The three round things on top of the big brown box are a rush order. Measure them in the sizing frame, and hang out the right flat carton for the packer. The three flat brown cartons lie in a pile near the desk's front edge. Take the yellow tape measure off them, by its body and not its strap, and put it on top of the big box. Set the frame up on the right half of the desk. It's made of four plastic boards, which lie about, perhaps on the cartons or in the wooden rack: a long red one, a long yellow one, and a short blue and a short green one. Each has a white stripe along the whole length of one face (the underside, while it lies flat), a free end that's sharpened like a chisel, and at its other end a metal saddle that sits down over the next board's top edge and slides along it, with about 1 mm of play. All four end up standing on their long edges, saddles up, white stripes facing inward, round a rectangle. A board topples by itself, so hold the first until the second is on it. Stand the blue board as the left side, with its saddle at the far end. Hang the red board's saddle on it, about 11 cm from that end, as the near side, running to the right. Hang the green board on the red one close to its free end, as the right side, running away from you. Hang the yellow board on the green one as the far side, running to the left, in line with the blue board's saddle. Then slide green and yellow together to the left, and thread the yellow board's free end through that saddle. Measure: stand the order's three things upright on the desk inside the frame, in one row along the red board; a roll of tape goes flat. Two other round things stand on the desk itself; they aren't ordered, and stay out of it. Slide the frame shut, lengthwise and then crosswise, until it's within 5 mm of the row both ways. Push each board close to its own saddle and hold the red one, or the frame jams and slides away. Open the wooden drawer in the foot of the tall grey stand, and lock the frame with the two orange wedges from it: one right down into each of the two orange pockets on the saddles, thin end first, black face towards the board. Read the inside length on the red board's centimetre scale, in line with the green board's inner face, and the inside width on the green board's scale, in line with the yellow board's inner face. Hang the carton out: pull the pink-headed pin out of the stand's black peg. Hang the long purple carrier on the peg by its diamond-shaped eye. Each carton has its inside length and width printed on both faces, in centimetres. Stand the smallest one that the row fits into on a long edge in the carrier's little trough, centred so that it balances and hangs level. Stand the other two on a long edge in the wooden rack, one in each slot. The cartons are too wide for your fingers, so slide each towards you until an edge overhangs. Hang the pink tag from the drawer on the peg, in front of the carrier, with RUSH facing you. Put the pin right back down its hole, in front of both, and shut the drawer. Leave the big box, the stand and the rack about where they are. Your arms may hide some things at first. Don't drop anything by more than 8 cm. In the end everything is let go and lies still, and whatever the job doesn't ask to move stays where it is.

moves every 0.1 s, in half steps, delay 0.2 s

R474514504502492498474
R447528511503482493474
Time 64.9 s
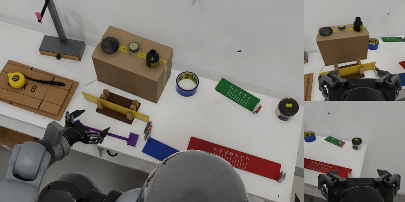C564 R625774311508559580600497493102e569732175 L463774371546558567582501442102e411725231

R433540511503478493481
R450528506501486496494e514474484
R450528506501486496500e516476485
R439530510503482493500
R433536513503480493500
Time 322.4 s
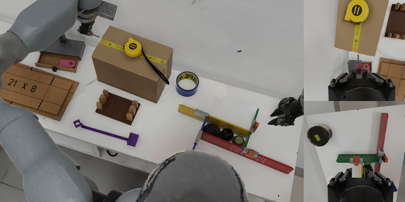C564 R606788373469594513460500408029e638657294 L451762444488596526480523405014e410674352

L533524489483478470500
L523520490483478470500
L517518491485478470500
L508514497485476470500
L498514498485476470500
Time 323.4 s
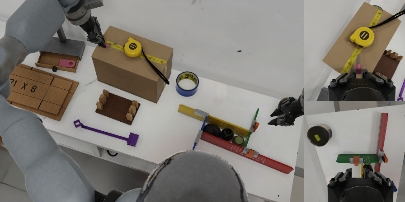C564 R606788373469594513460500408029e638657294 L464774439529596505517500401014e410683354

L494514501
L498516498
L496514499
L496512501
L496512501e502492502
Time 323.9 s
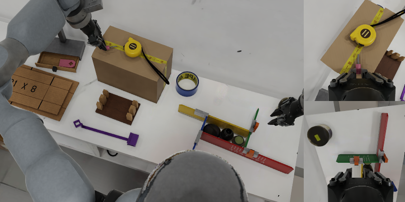C564 R606788373469594513460500408029e638657294 L464778439530595505518500402014e411684354

L496512501e502492502
L492506499
L494500501
L496500501
L496500499
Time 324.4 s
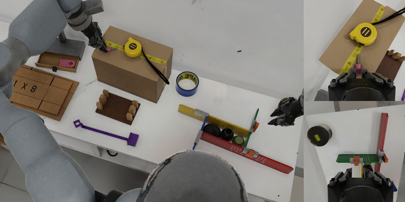C564 R606788373469594513460500408029e638657294 L464780440530595505518500402014e412684354

L494500499
L494500499
L494500499
L494500499
L494500499
L494500499
L494500499
L496500501
L496498501
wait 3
L500500500500500500519
L500500500500500500519
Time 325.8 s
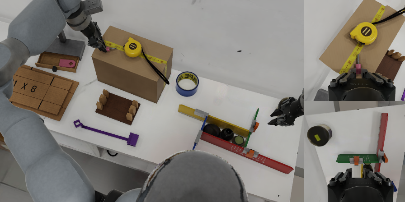C564 R606788373469594513460500408029e638657294 L463780440530595505518499402014e412684354

L500500500500500500515
hold
hold
hold
hold
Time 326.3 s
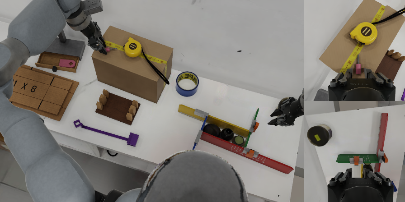C564 R606788373469594513460500408029e638657294 L463780440530595505518499402032e411684354

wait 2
L491470497
L481442497
L482442499502516502500
L489462496501530506500
L495482495502536510500
L500488498502536510500
L499496492502536510500
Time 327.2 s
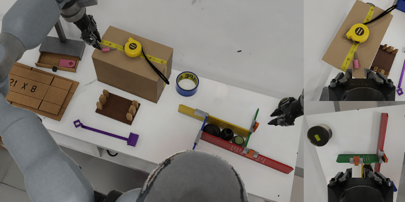C564 R606788373469594513460500408029e638657294 L460770438528596501504500400032e411680354

L498496490504536510500
L499500482504538510500
L504502477503538508500
L507508470503538508500
L505510467505538507500e490482491
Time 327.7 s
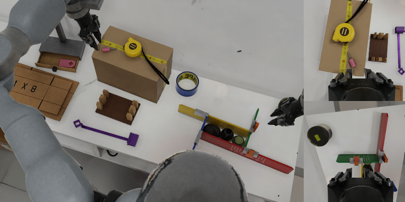C564 R606788373469594513460500408029e638657294 L459769435519598496471502404032e414678356

L506516463505538507500e486480488
L505518459506538509500
L509522454505538507500
L513524453507540505500
L515528453507540505500
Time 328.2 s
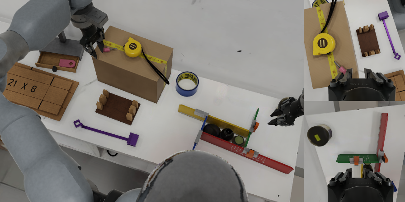C564 R606788373469594513460500408029e638657294 L459772427510599496440503420032e411675353

L516528451507538505500
L518530450507538505500
L519532452507538505500
L519534454507540503500
L517536457507540503500
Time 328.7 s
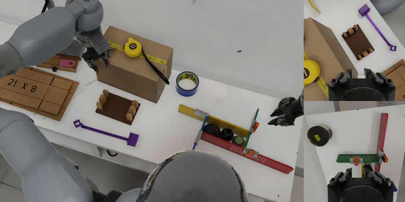C564 R606788373469594513460500408029e638657294 L461779416504600501417504444032e405676348

L517538457507538503500
L520536458506538501500
L518536463506538501500
L517536467506538501500
L518534471506538501500
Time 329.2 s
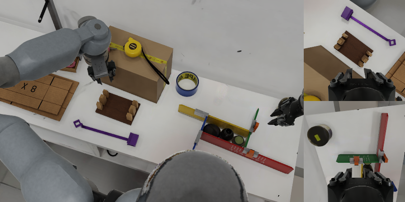C564 R606788373469594513460500408029e638657294 L464788408502600508403504476032e402678345

L516534473506538499500
L514534475506538499500
L513532478506538499500
L513530480508538499500
L509530482508538499500
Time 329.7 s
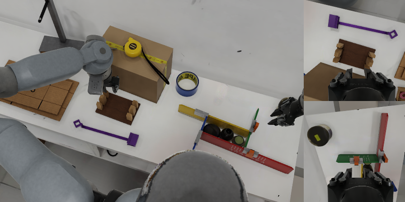C564 R606788373469594513460500408029e638657294 L468796403506599514401504511032e399680343

L509530478506538497500
L507526483504536497500
L503526483504536497500
L504524485506538497500
L497524482506536497500
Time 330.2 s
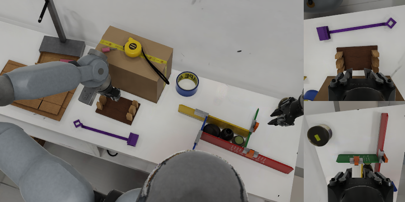C564 R606788373469594513460500408029e638657294 L470802400513598518411503545032e397682340

L499522482506536497500
L497522480504536497500
L495522481503536495500
L491520483503536495500
L489518482503536495500
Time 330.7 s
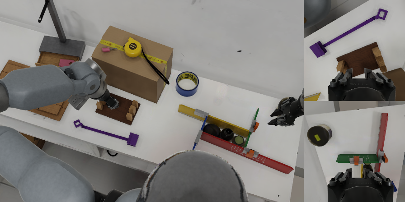C564 R606788373469594513460500408029e638657294 L470808397522596517432502573032e394683336

L489514484505536495500
L487516480503536495500
L486516478503536495500
L484514478503536495500
L480514475501536496500
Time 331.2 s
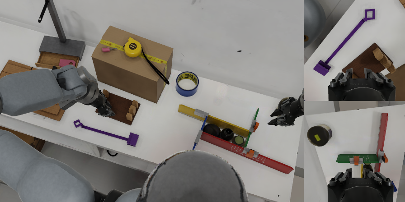C564 R606788373469594513460500408029e638657294 L468812392531594512461501592032e392683333

L480514475501538496500
L480514475501536496500
L477512473501536496500
L477512473499534496500
L480510479500528498500
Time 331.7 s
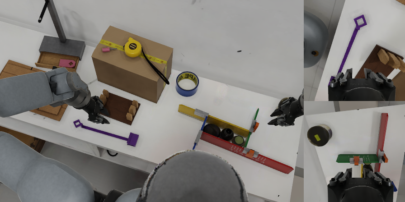C564 R606788373469594513460500408029e638657294 L464815385538593502495500600032e391683332

L485510484500522500500
L494506487500512498500
L494504489500510498500
L492506487500514500500
L490506487498514500500
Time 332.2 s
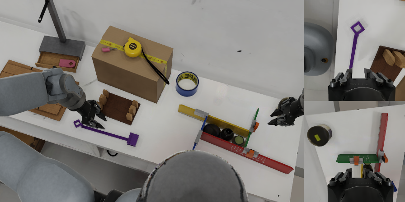C564 R606788373469594513460500408029e638657294 L461817381539592494515500599032e391683332

L492506487498512498500
L492506489500512498500
L492508487500512500500
L494504491500508500500
L497502494
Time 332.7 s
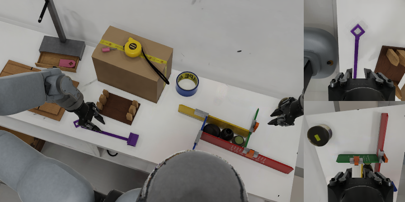C564 R606788373469594513460500408029e638657294 L459818378540591490526500597032e392683333

hold
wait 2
L499506496
L499510496
L500512498
L502512498
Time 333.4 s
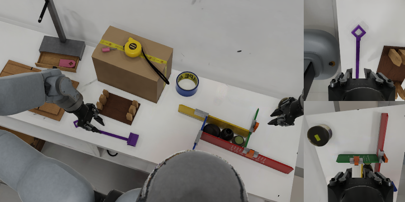C564 R606788373469594513460500408029e638657294 L458819377539591489528500596032e392683333

L502512498
L504510497498502500500
L504510499
L504512501
L504512499
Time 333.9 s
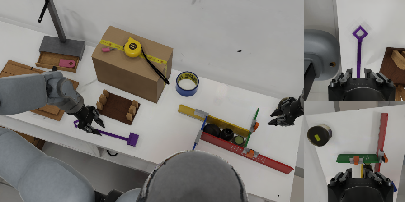C564 R606788373469594513460500408029e638657294 L458822377539591488529500596032e394684336

L506512499
L506510499
L506510499
L506508499
L506506499
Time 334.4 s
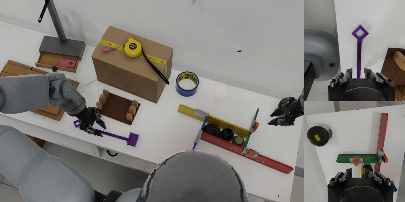C564 R606788373469594513460500408029e638657294 L459825376539591488529501596032e396684338

L506506499e510492513
L506506499e512492514
L500500500
L500500500
hold
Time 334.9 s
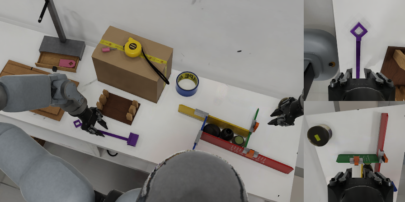C564 R606788373469594513460500408029e638657294 L460825376540591488529500596032e397684340

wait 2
L502496502
L502496502500500498494
L502498502502500498494
L500500502502500500488
L500500500500500500488
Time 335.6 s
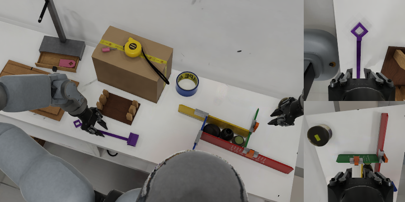C564 R606788373469594513460500408029e638657294 L460825376539591487529501596031e397684340

L502500500500500500488
L502500502500500500489
L502500502500500500491
L500500502500500500493
L500500502500500500494
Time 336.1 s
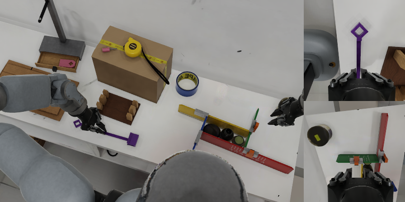C564 R606788373469594513460500408029e638657294 L460825376539591488529500596011e397684340

L500500502500500500495
L500500500500500500495
L500498500500498498504
hold
hold
hold
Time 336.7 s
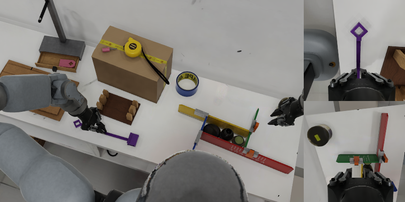C564 R606788373469594513460500408029e638657294 L460825376539591488529501596010e397684339

hold
L500462502
L500422502500496498500
L506420509494484487500
L507440507488476478500
L493466509488472478500
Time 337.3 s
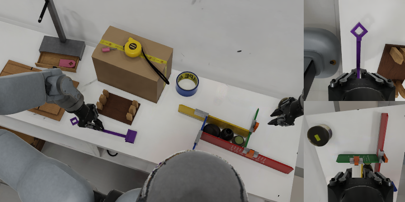C564 R606788373469594513460500408029e638657294 L460816376542590487526502597010e392683333

L490476514488470478500
L489482510487470480500
L487486510487470480500
L489488508484472478500
L485490507483474481500
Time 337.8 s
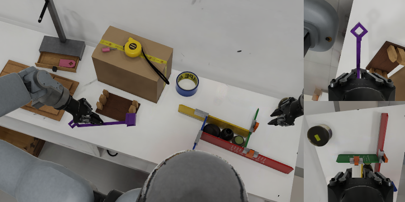C564 R606788373469594513460500408029e638657294 L460807378560579490504509599010e387684325

L483490507481474483500
L485490509481474481500
L485492509479474481500
L483496509479476483500
L483494509479476483500
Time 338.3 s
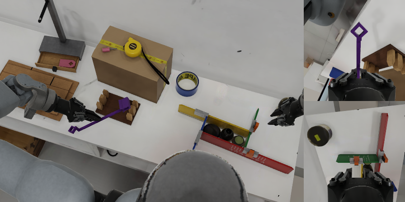C564 R606788373469594513460500408029e638657294 L458802381578562497481529594010e388685326

L483496509477476483500
L481498509475476484500
L482498511475476484500e508518513
L480500511475476484500e506520509
L482496515475476484500
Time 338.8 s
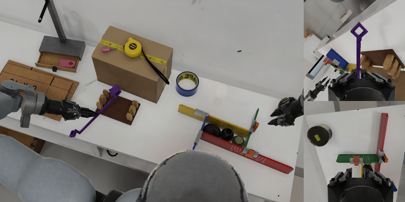C564 R606788373469594513460500408029e638657294 L456800384588548505468552579010e391686331

L484498515475476484500
L484496515477476483500
L482500513475478486500
L482500515475476486500
L483498517475476484500
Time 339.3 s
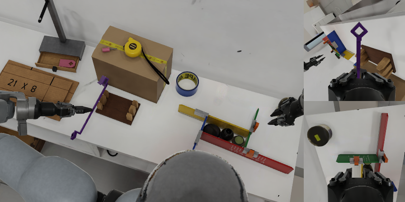C564 R606788373469594513460500408029e638657294 L451798388592535516462573557010e392691333

L482498515475476484500
L481498519475476484500
L483498519475476484500
L485498519477478485500e492508487
L488498516482480487500e489506484
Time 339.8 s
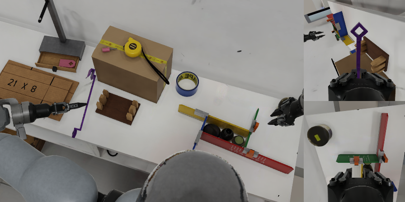C564 R606788373469594513460500408029e638657294 L446796393591527531464588530010e393693334

L486496514484482490500
L495500505491492495500
L497498505493494495500
L497498507493490493500
L495498509491490493500
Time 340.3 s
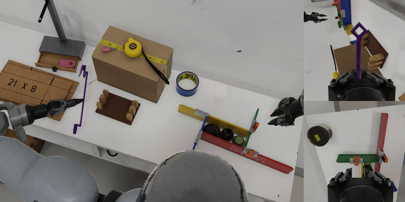C564 R606788373469594513460500408029e638657294 L443796396588524540469594513010e392694332

L495498507489490494500
L493498509491490493500
L499498504495494495500
hold
L504500499
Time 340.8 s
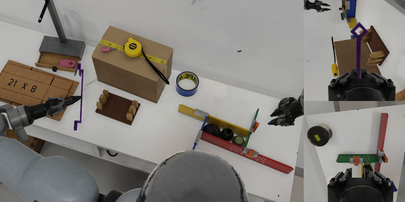C564 R606788373469594513460500408029e638657294 L442795399586522546473596503010e391694331

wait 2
L494496511491488493500
L485492521481476485500
L483492521477474482500
L485492521479474481500
L484488525481472481500
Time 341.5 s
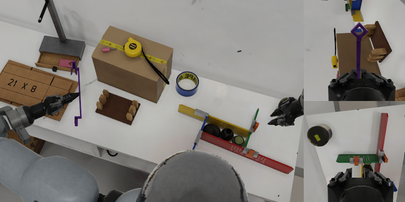C564 R606788373469594513460500408029e638657294 L439794402581520554481598492010e391693330

L483490523479472481500
L485488523481474481500
L488482526482474479500
L488482526482474477500
L488482526482474477500
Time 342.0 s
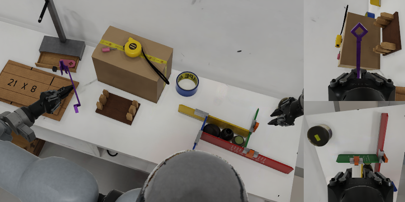C564 R606788373469594513460500408029e638657294 L434791409569519570502596472010e388690326

L488482526482474477500
L488480528484474476500
L488480528484476476500
L488480528484476474500
L486478529486476474500
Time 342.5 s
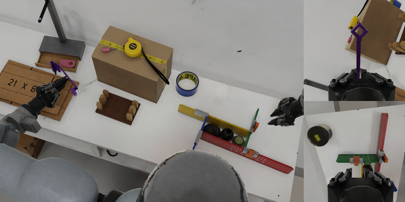C564 R606788373469594513460500408029e638657294 L429787417553519583530587461010e386687322

L488480528485478472500
L487482531485478472500
L485482531485478472500
L484482529485480472500
L482484529485480470500
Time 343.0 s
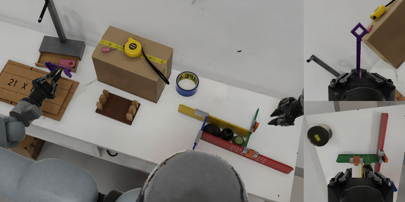C564 R606788373469594513460500408029e638657294 L423783425538521590558571459010e384685318

L481486532483480470500
L483488531483482470500
L479490532485482472500
L479494530483484472500
L475496531483484472500
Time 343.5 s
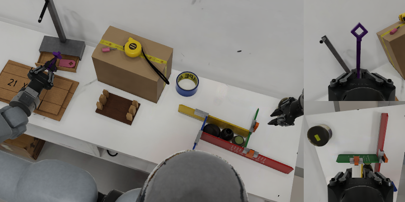C564 R606788373469594513460500408029e638657294 L417781433527527593581546464010e383683315

L469496533485482472500
L472500529486484474500
L480500526486486478500
L485498523489490484500
L492496513496496490500
